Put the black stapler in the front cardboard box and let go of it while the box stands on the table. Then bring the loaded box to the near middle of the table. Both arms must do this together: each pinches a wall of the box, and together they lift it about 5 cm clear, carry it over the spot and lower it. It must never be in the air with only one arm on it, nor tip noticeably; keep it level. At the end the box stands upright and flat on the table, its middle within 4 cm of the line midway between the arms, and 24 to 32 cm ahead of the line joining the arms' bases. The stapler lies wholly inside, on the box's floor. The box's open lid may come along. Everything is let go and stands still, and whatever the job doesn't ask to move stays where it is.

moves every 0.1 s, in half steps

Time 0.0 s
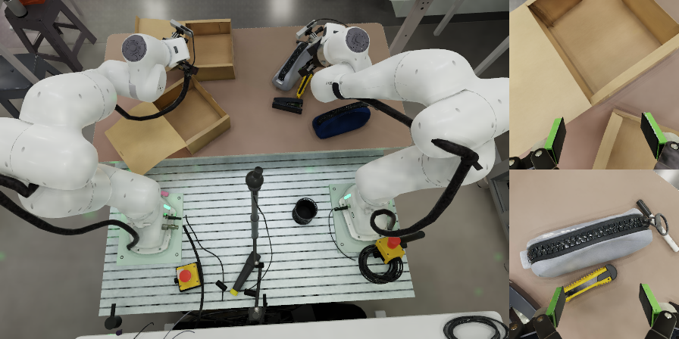C569 R548745451479585548573481566084e602636330 L434739446516583553589511456083e396637313

R493502491496494496500
R487506481492488493500
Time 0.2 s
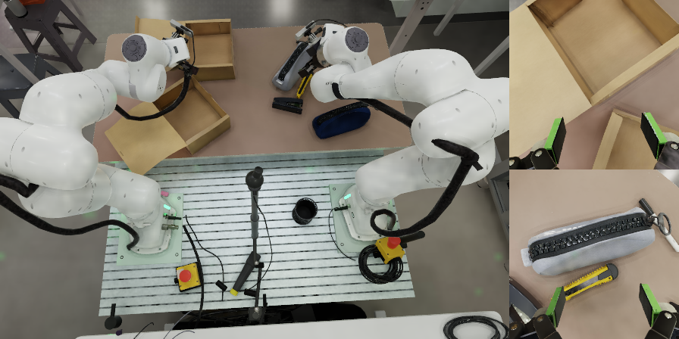C569 R548745450480587546571480568084e602636330 L434739446516583553589511456083e396637313

R476508468485482489500
R473508462483478487500
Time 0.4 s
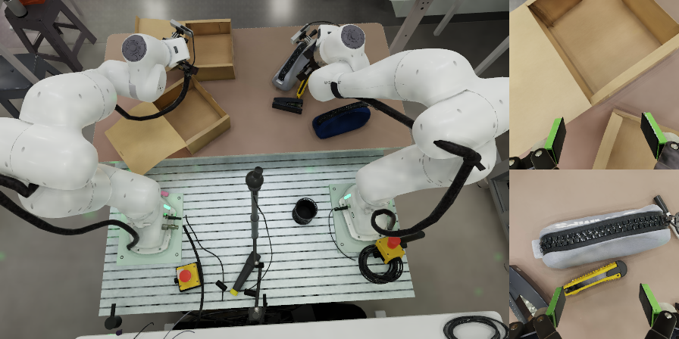C569 R546746448480589542566481572084e603636330 L434739446516583553589511456083e396637313

R469508458481476485500
R469510456481476485500
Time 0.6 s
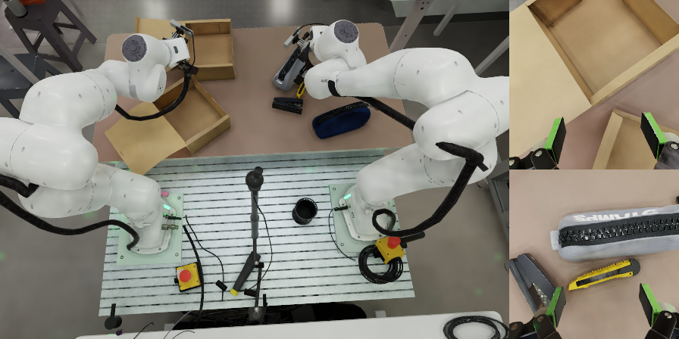C569 R542748442483593532557483581084e603636330 L434739446516583553589511456083e396637313

R471512456479474484500
R469510460481474485500
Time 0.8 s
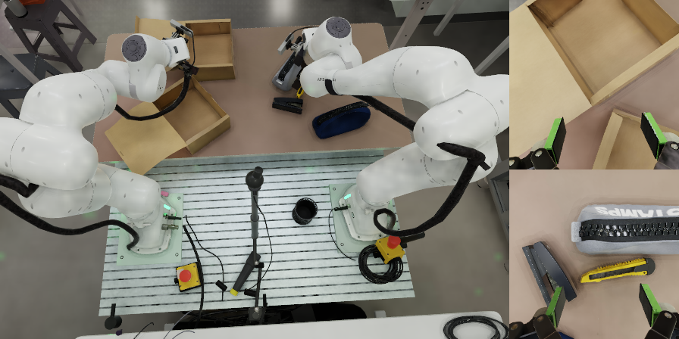C569 R539749437486596523547486587084e602636331 L434739446516583553589511456083e396637313

R469512460481474485500
R471512462481476485500
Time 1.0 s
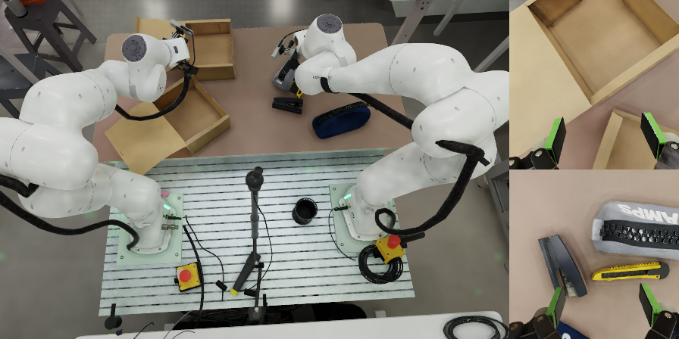C569 R537750433488598517540489591084e602636332 L434739446516583553589511456083e396637313

R480506476489486489500
R485504485491490491500
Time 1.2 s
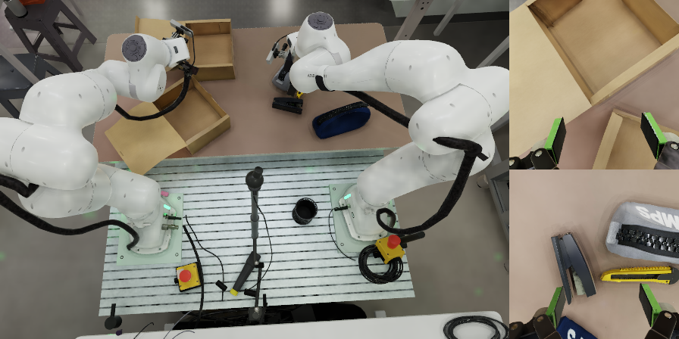C569 R534751430492599511534492594084e600636335 L434739446516583553589511456083e396637313

R487506481491488491500
R483506479491488491500
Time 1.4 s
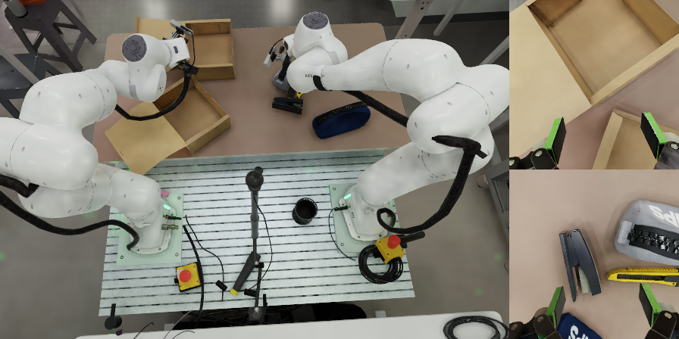C569 R532752427495600507529495596084e599636336 L434739446516583553589511456083e396637313

R485502487492490495500
R495504490496494496500
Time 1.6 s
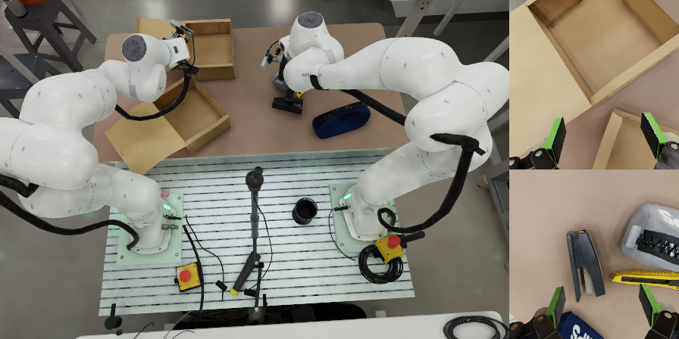C569 R531752426496600505526496596084e598636337 L434739446516583553589511456083e396637313

R493502491496494498500
R491502491496494496500
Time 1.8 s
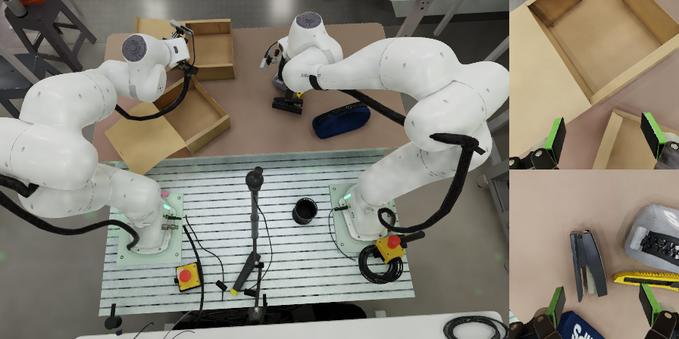C569 R531753425497600504524497597084e598636337 L434739446516583553589511456083e396637313

R491502489494492496500
R491502491494492496500
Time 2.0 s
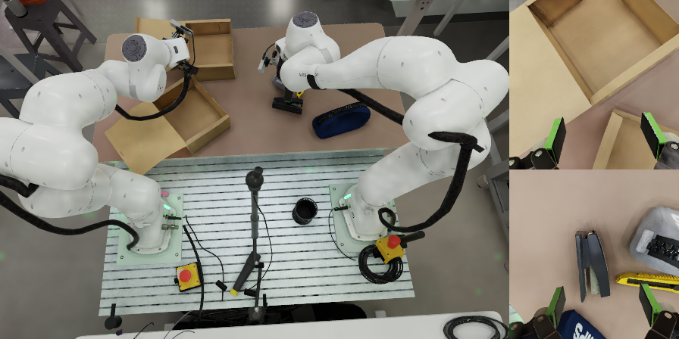C569 R530753424499600502521499598084e597636338 L434739446516583553589511456083e396637313

R495502492496494496500
R496500496
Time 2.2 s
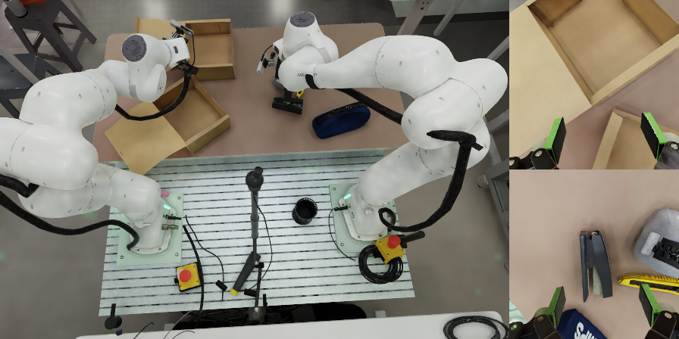C569 R529753423500600500519500598084e597636339 L434739446516583553589511456083e396637313

hold
hold
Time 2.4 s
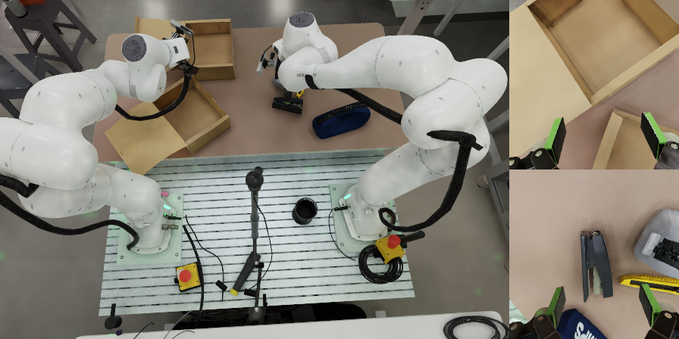C569 R529753423500600500519500598084e597636339 L434739446516583553589511456083e396637313

hold
R498522494500500500477
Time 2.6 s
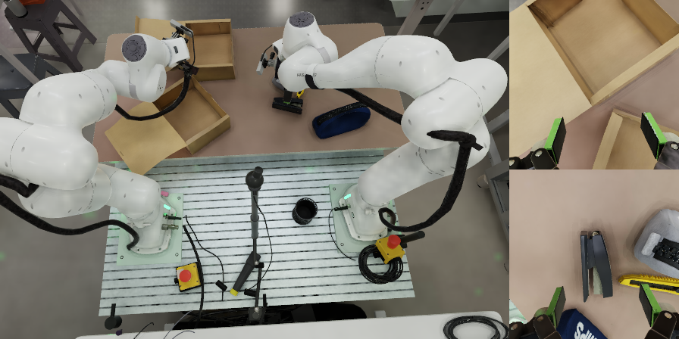C569 R529753423500600500519500598083e596636339 L434739446516583553589511456083e396637313

R497544486500498500477
R495562490500498500479
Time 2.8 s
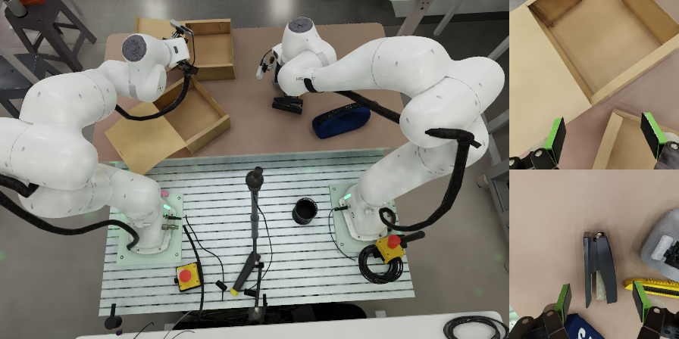C569 R529759421500600500518500598066e595636340 L434739446516583553589511456083e396637313

R496562498500498500490
R500546504
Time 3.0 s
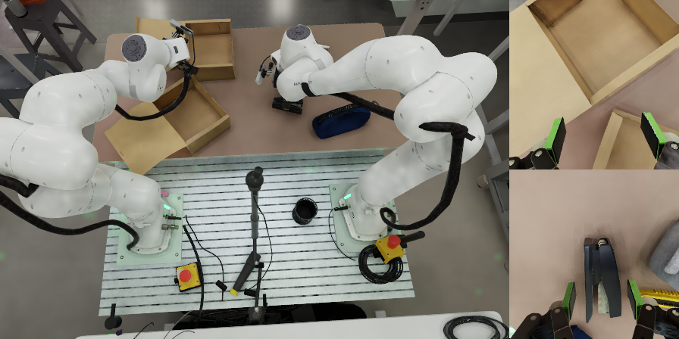C569 R529765421501600500518500598060e593637343 L434739446516583553589511456083e396637313

R500538502
R500526502
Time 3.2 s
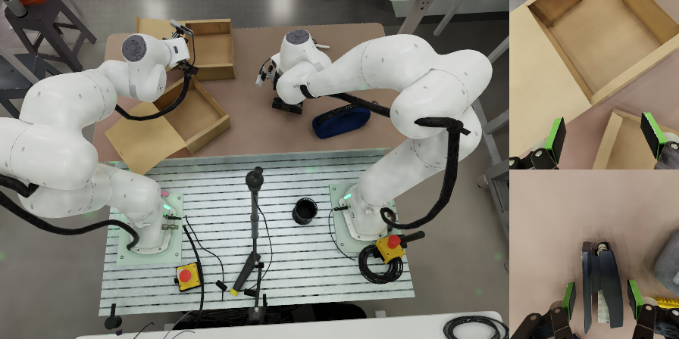C569 R529768421501600500518500598060e592637345 L434739446516583553589511456083e396637313

R500524502
R500514502500500502460
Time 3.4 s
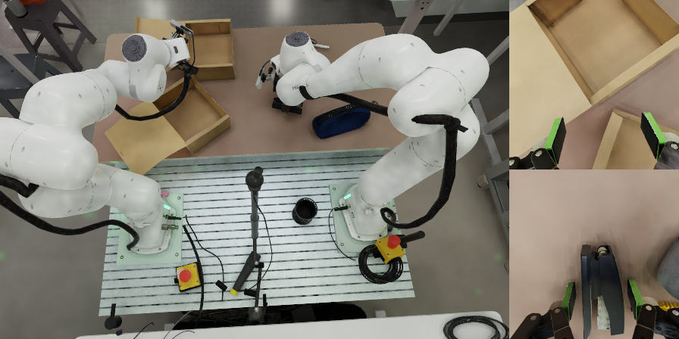C569 R529770421501600500518500598059e591638346 L434739446516583553589511456083e396637313

R500504502502500502460
R500498502502500502460
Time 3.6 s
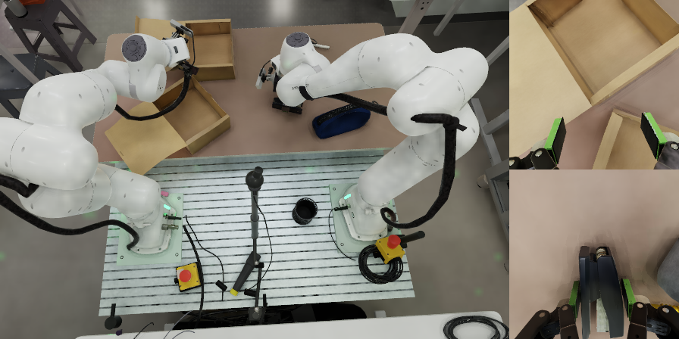C569 R529770421500600500518500598044e591638347 L434739446516583553589511456083e396637313

R500498498500500500460
R502502498500500500460
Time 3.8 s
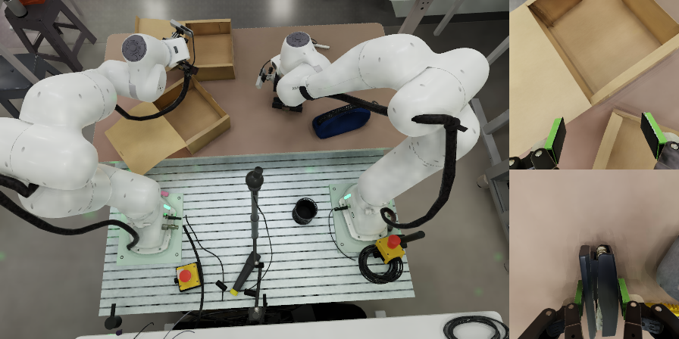C569 R529770421500600500518500598038e591638346 L434739446516583553589511456083e396637313

R500502498500500500463
R500480498500500500463
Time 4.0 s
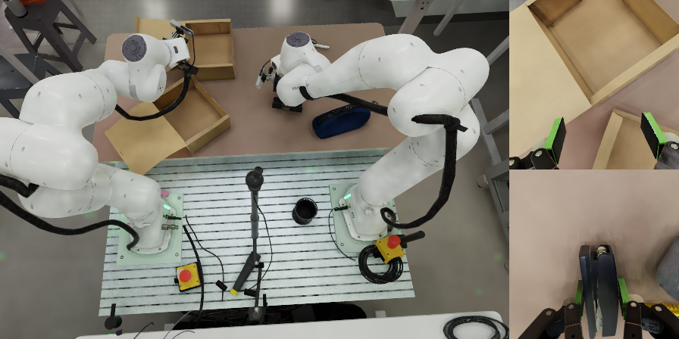C569 R529770421500600500518500598038e591638346 L434739446516583553589511456083e396637313

R498460498500500500463
R488426497
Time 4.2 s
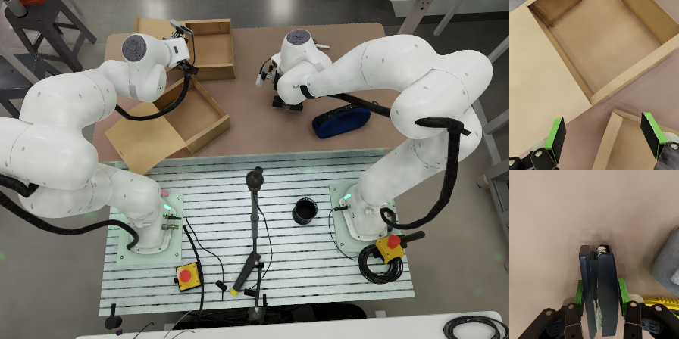C569 R528765421500600500518500598038e593637344 L434739446516583553589511456083e396637313

R478406494
R465404491
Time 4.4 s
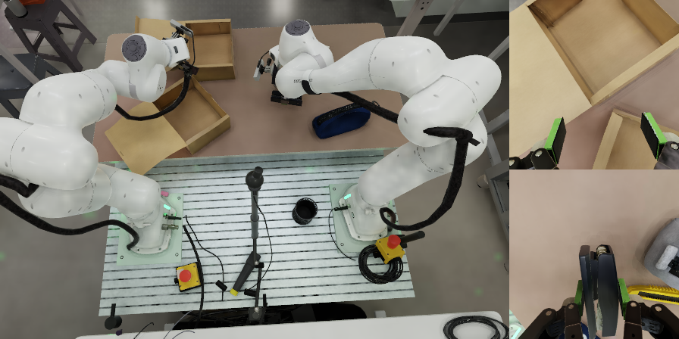C569 R526756421500600501518499598038e595636340 L434739446516583553589511456083e396637313

R457410491
R456430493
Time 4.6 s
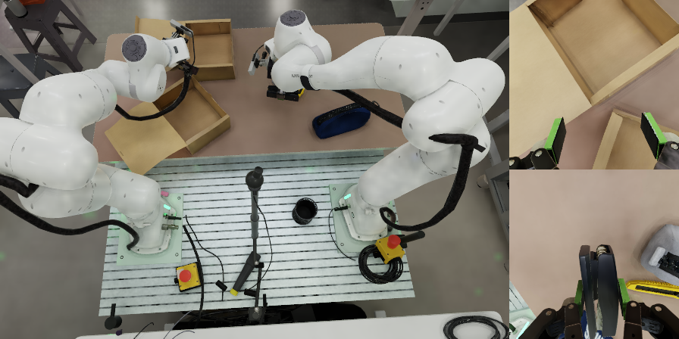C569 R521747420500600501518499598038e596636338 L434739446516583553589511456083e396637313

R462446493
R482472497
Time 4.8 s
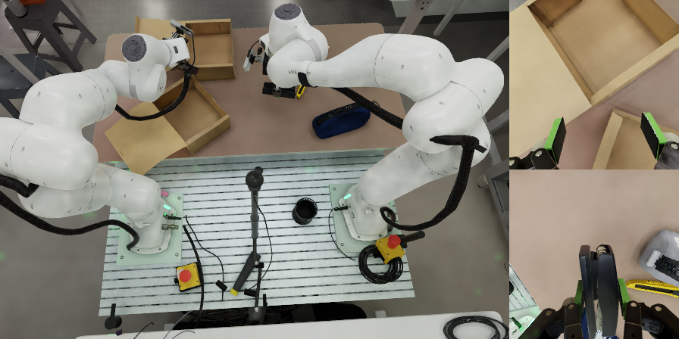C569 R518743419500600500518500598038e596636337 L434739446516583553589511456083e396637313

R494490500
hold
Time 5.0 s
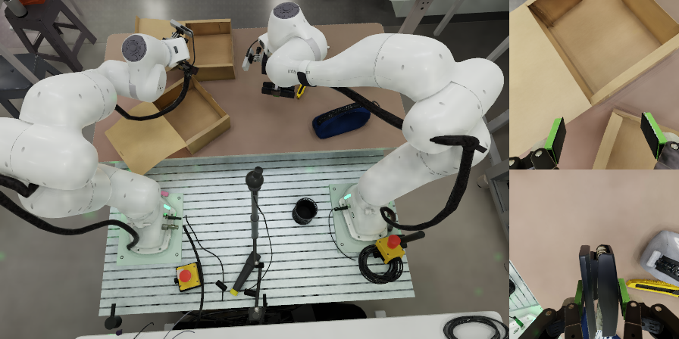C569 R518742419500600500518500598038e596636337 L434739446516583553589511456083e396637313

hold
R498496502
R498496502
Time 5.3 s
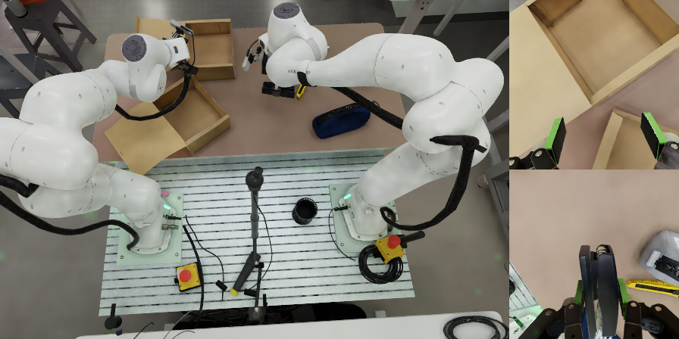C569 R518742419500600500518500598038e596636337 L434739446516583553589511456083e396637313

hold
hold
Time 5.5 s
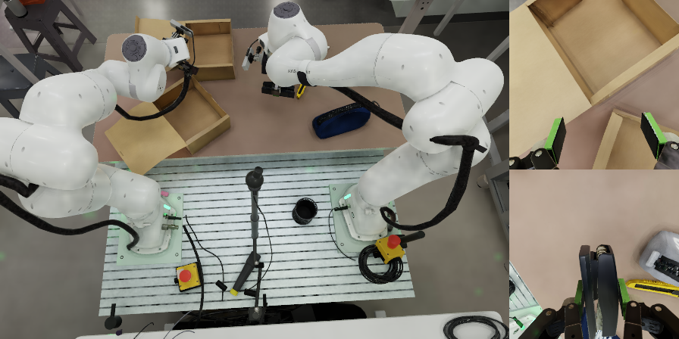C569 R518742419500600500518500598038e596636337 L434739446516583553589511456083e396637313

hold
hold
R478500494500506500490 L496500504494504504483
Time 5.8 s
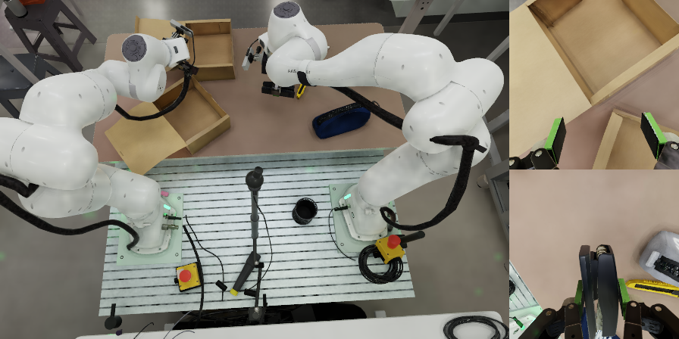C569 R517742419500600500519500598038e595636338 L434739446515584552589512455082e395637313

R457500491500512500490 L491500507487510507483
R433502487500516500490 L487500513481514509469
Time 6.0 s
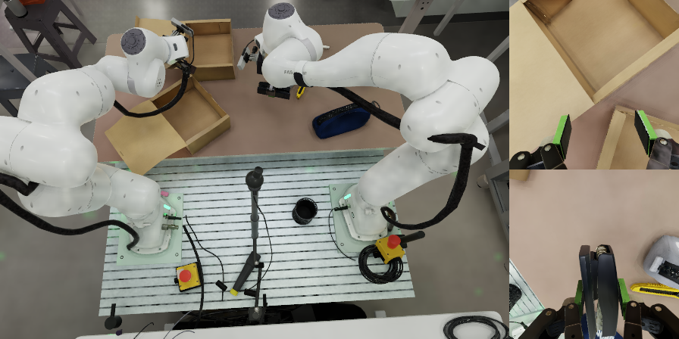C569 R514742418499600500522500598038e595636338 L433739446515586549587512452072e395637313

R429502489500518498490 L489500513481514509478
R436500491500518498490 L489502511481514509487
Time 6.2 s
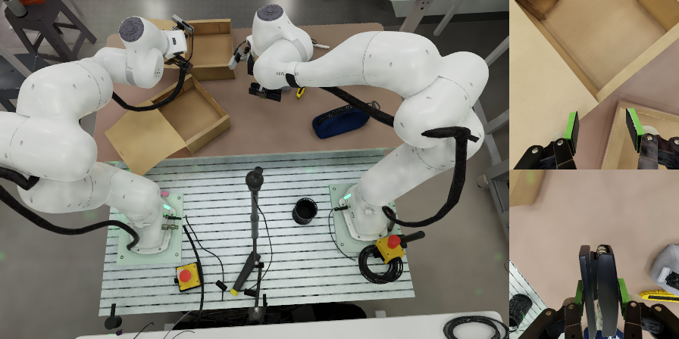C569 R505742417500600500530500595038e591637342 L431739448514590541583512446052e395637317

R435498489500518498490 L491500511481514509479
R433500489500518500490 L489500511481514509483
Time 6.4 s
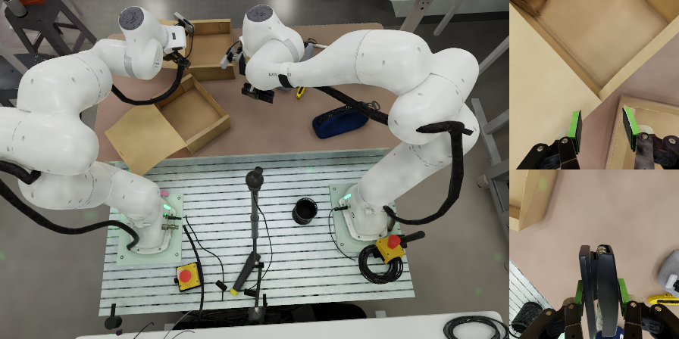C569 R498742415499600500536500593038e588638345 L430739449513593534580511441043e395637320

R431500489500518498490 L489500513481514509486
R431502489500520498490 L487500513481514509483
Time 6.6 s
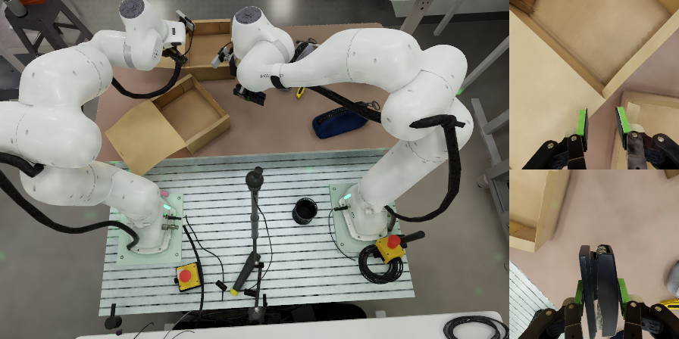C569 R491742414500600500543500590038e584639348 L428739450511596527576509436032e396637323

R430500491500520498490 L487498513479514511489
R430500491500518500490 L489498511479514511490
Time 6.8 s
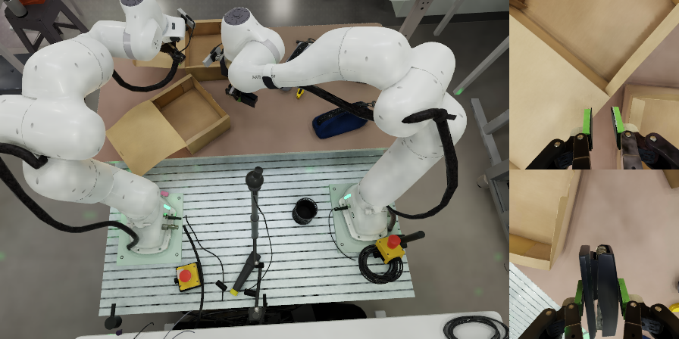C569 R485742413499600500548501588038e581641350 L427739451509597522574508433022e397637326

R431500489500518498490 L489498511481514511500
R429500489502520498490 L487500513481514509500
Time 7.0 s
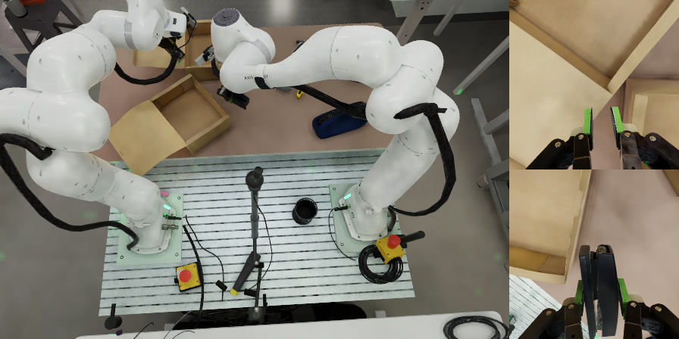C569 R476742412500600499555501583038e576643353 L426739452506599513569505428021e399637332

R429500489502518498490 L485500513481514509500
R429500489500518500490 L489498511483512509500
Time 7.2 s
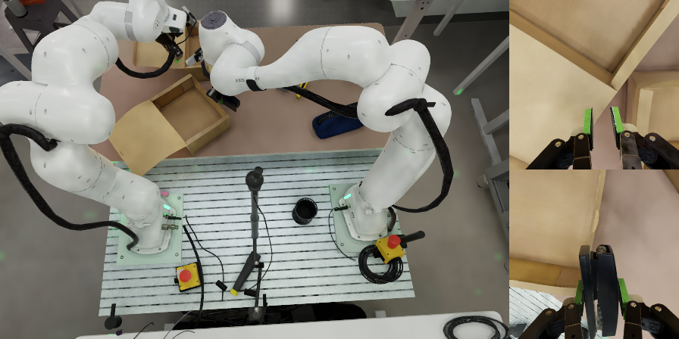C569 R469742410499600500560500580038e572645356 L424739453503600506565502424021e400638336

R432500491500520498490 L491498509487510507500
R431498489500518498490 L492498505489508507500
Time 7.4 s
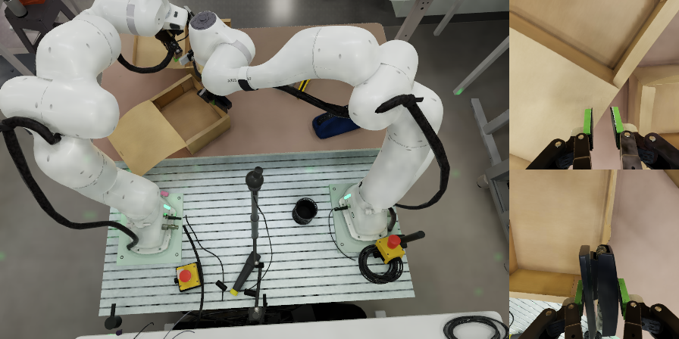C569 R462742409500600500566501575038e568648358 L423739454501600502562501422021e401639339

R431500487502518498490 L494500504494504504500
R438498492500516500490
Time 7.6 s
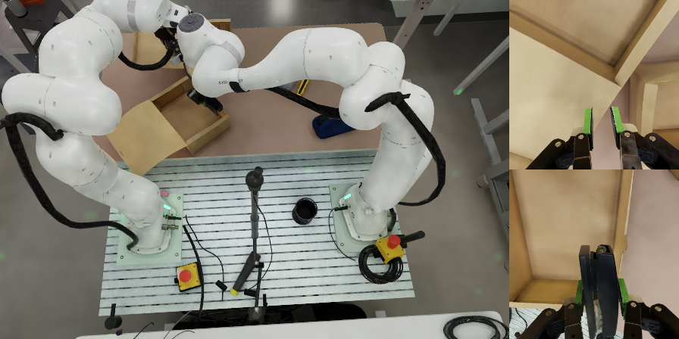C569 R455742407500600500571500571038e563651360 L423739454500600500562500421021e402639341

R450500496500514498490
R460500497500512498490
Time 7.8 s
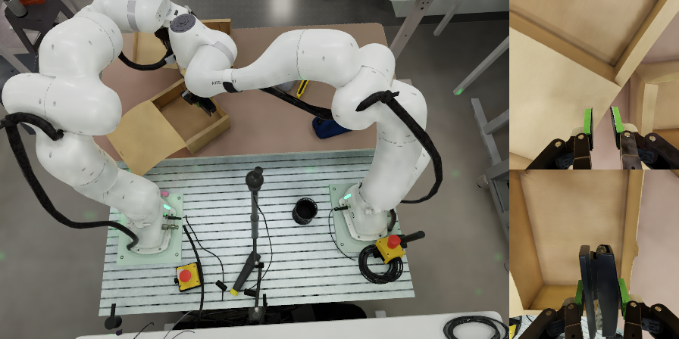C569 R450742407500600499574501567038e560654361 L423739454500600500562500421021e402639341

R474500498502506498490
R478498496502506500490
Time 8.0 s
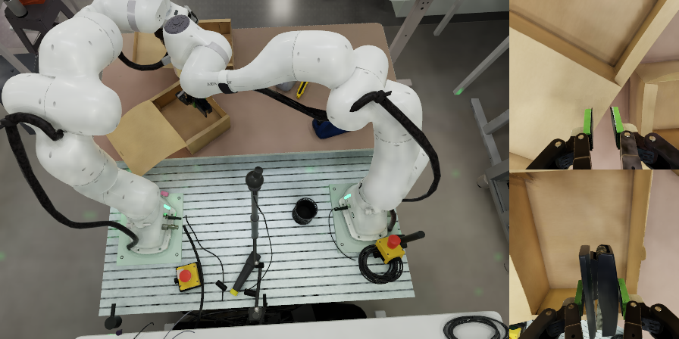C569 R448743407500600500575500566038e558656362 L423739454500600500562500421021e402639341

R482498499502506500490
R480500499500506500490
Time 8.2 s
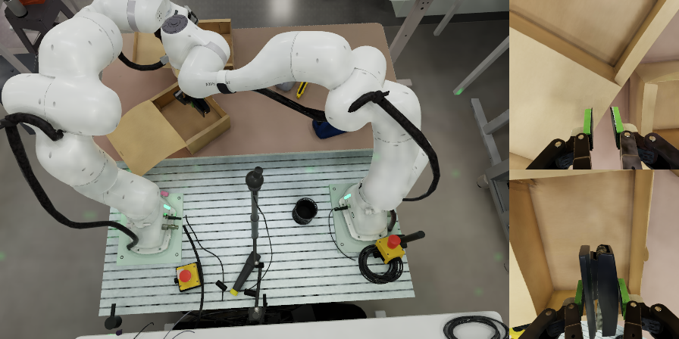C569 R446742406500600500577500564038e557657362 L423739454500600500561500421021e402639340

R482502497
R484500499500504500490
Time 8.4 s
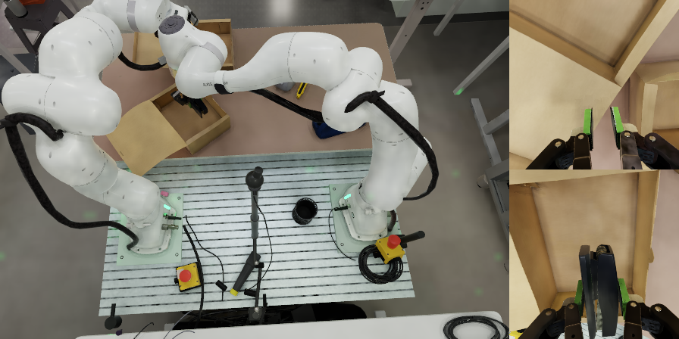C569 R445742406500600499577501564038e555658362 L423739454500600500561500421021e402639340

R486500499
R486500497502504498490
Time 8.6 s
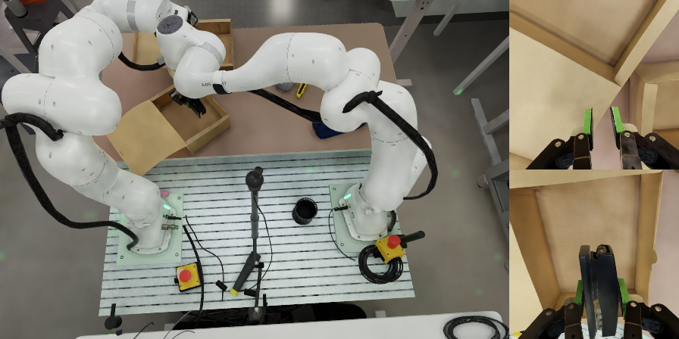C569 R443742406499600499578501563038e555659363 L423739454500600500561500421021e402639340

R488502499
R492500499
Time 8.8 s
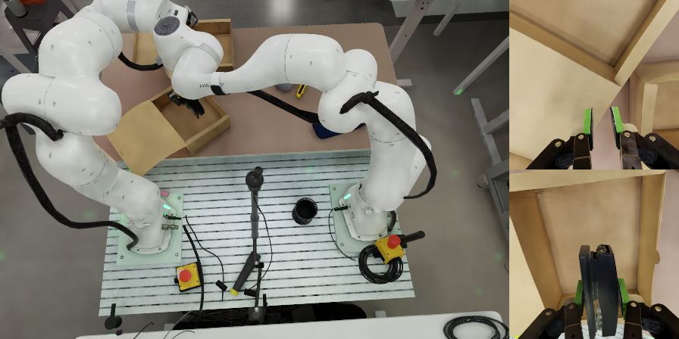C569 R442742405500600500579500562038e553660363 L423739454500600500561500421021e402639340

hold
hold
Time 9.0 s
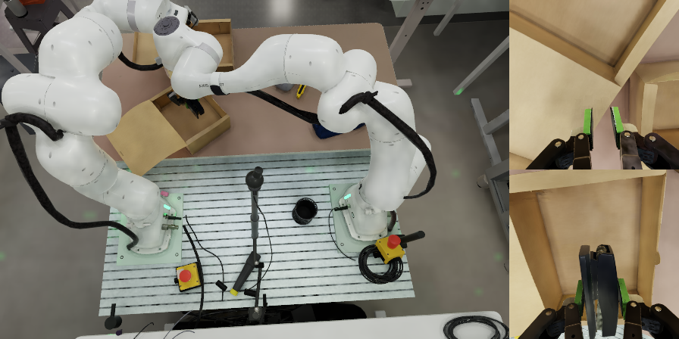C569 R442742406500600500579500562038e553660363 L423739454500600500561500421021e402639340

hold
hold
R500524500
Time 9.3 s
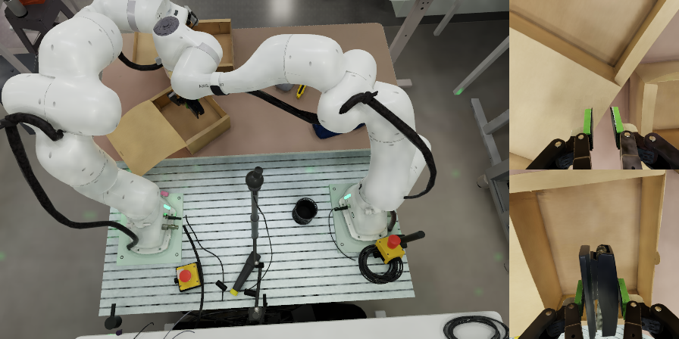C569 R442743405501600500579499562038e553660363 L423739454500600500561500421021e402639340

R500548500500496500490
R498572502
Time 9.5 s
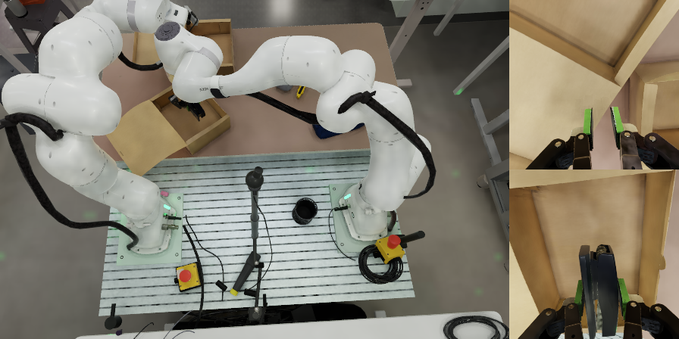C569 R442746405501600500578499562038e553661363 L423739454500600500561500421021e402639340

R498572502500496502490
R500556502
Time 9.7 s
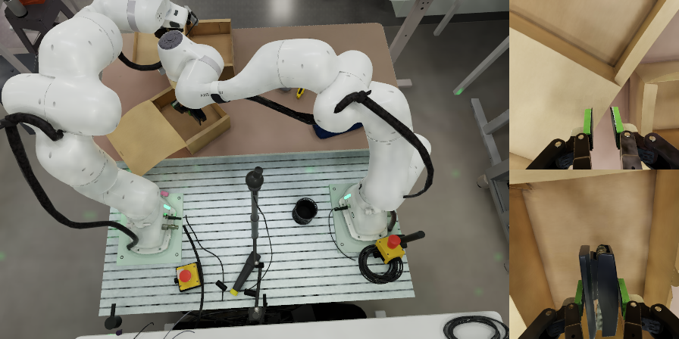C569 R442756405501600500577500564038e551662364 L423739454500600500561500421021e402639340

R500544502
R500538502
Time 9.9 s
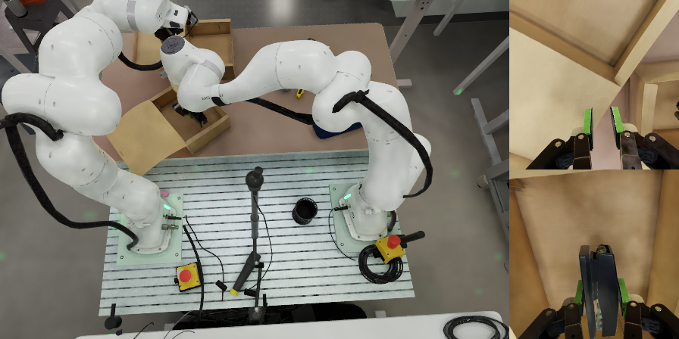C569 R442760405500600500577500564038e551663365 L423739454500600500561500421021e402639340

R500536502
R500520500
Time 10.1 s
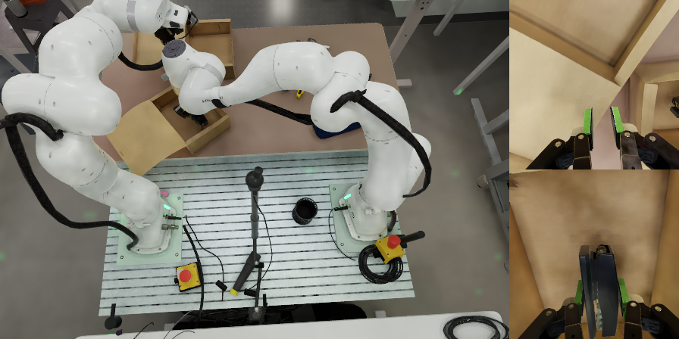C569 R442763406500600500577500564038e550664365 L423739454500600500561500421021e402639340

R500514500
R500514500
